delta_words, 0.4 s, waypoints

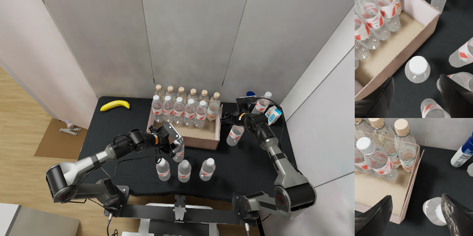R 256 789 497, -11 79 61, 99 1 16, 61. L -30 800 378, 49 79 37, 59 1 -81, 61. Camera 1057, 0 85 53, 100 0 0

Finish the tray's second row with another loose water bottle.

R right 52 down 5 near 39 cw 7 open 1 L right 0 tipaway 0 open 1
